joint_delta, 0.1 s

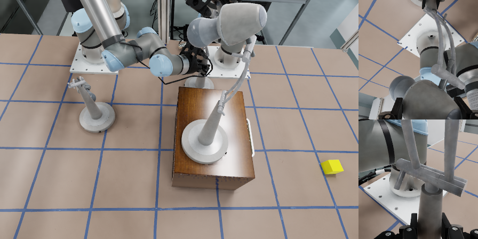R joints 124 -73 116 -120 -31 -105, 197 198 170, -56 66 -50, 76 64 0, 30. L joints -113 -81 -85 -141 106 19, 200 226 433, -43 48 -77, -74 -67 -1, 67. Camera 869 26 825, -50 6 -87, 1 100 7

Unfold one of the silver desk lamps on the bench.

R500500500500500500470 L489493507495502485461
